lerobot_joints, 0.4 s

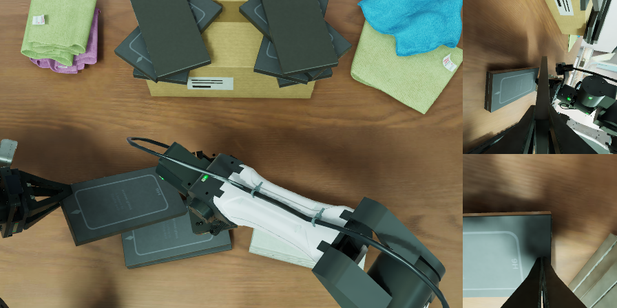R joints 53 112 74 -48 3 41, 231 32 41, 8 1 -100, 19 -98 1, 0. L joints 40 93 60 -84 54 27, 235 275 175, 34 -79 -52, 28 -44 85, 13. Camera 32 11 904, 35 0 -94, 0 -100 0
{"right_j1.pos": 52.6, "right_j2.pos": 112.4, "right_j3.pos": 74.4, "right_j4.pos": -48.5, "right_j5.pos": 2.9, "right_j6.pos": 40.8, "right_grip.pos": 0, "left_j1.pos": 40.0, "left_j2.pos": 92.8, "left_j3.pos": 60.1, "left_j4.pos": -84.5, "left_j5.pos": 54.4, "left_j6.pos": 26.9, "left_grip.pos": 14}

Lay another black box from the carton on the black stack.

{"right_j1.pos": 52.4, "right_j2.pos": 113.0, "right_j3.pos": 73.6, "right_j4.pos": -46.4, "right_j5.pos": 2.7, "right_j6.pos": 41.1, "right_grip.pos": 0, "left_j1.pos": 36.5, "left_j2.pos": 100.1, "left_j3.pos": 49.4, "left_j4.pos": -80.8, "left_j5.pos": 55.9, "left_j6.pos": 47.8, "left_grip.pos": 0}
